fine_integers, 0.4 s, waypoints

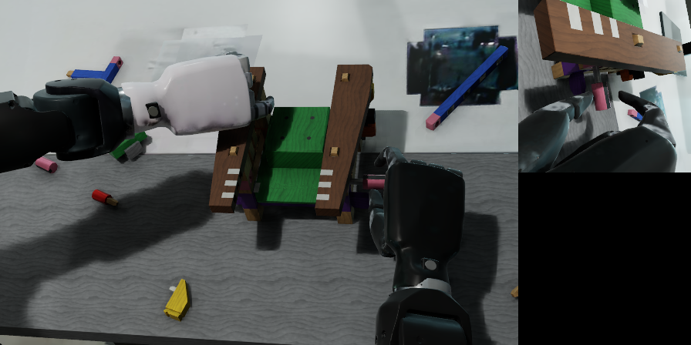R 449 -111 81, 72 40 -57, 67 -19 72, 27, tips 2 89 173, 5 139 185, -7 91 119, -28 92 121, -46 95 119. L 536 52 118, 69 -1 -72, -2 -100 0, 53, tips 14 94 165, 16 169 170, 22 103 108, 41 105 108, 58 110 105. Camera -27 -184 720, 58 25 -77, 16 -97 -19
44899,-11088,8063,18341,18097,13037,2663,250,8887,17279,484,13896,18510,-735,9056,11913,-2752,9233,12148,-4588,9497,11928,53638,5191,11792,29073,-294,11683,5339,1369,9435,16540,1570,16930,16965,2173,10276,10794,4125,10536,10843,5792,10991,10464

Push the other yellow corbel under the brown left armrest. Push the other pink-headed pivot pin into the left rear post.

40931,-11812,11505,16339,19502,11222,3902,248,8783,17306,473,14200,18553,-735,9057,11908,-2752,9233,12148,-4588,9497,11928,52384,7068,14805,29201,833,11955,3515,1373,9621,16518,1588,16496,17016,2173,10276,10793,4125,10536,10842,5792,10992,10464
